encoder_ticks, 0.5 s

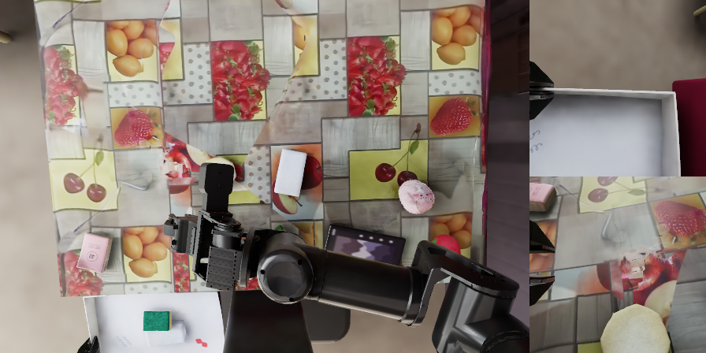R joints -6 -14 80 -99 -100 5 -58, 117 166 72, 2 47 -88, -12 -88 -47, 22. L joints 41 24 -76 -20 90 -58 -12, -205 396 -75, 40 2 -91, 5 -100 0, 3. Camera 296 18 875, -11 -1 -99, 1 -100 1
1981,1886,2954,919,910,2102,1389,22,2510,2322,1187,1825,3073,1386,1911,3

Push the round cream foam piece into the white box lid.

1948,1873,2907,908,909,2068,1290,21,2510,2322,1187,1825,3073,1385,1911,0
